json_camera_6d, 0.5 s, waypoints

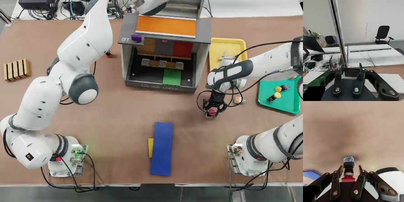R 365 84 1028, -9 85 52, 99 15 -7, 56. L 92 -573 767, 11 -66 74, 99 10 -6, 50. Camera 1042, -1 -35 -94
{"right": {"position": [0.365, 0.084, 1.028], "rotation": [0.143, -0.506, 0.850, 0.985, 0.155, -0.074], "gripper": 0.056}, "left": {"position": [0.092, -0.573, 0.767], "rotation": [0.037, -0.743, -0.669, 0.993, 0.100, -0.056], "gripper": 0.050}}

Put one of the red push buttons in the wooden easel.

{"right": {"position": [0.366, 0.082, 1.033], "rotation": [0.043, -0.493, 0.869, 0.999, 0.035, -0.029], "gripper": 0.056}, "left": {"position": [0.094, -0.571, 0.771], "rotation": [0.042, -0.746, -0.665, 0.993, 0.106, -0.057], "gripper": 0.010}}
